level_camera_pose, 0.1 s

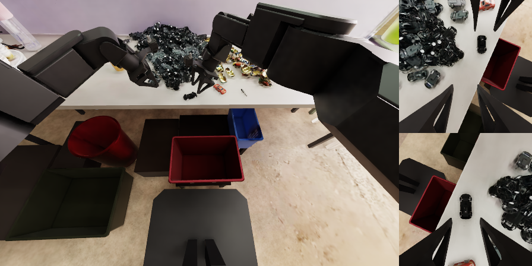R -4 379 437, -47 86 -22, -43 -1 90, 53. L -170 335 416, 44 87 22, 45 0 -89, 45. Base. Camera 424, 2 87 49, 100 -2 0
R499595359453586478457499590053 L457584354544587522545500411045 B500500500

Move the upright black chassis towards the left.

R498596359455587479456499590054 L457584354544587523545500411045
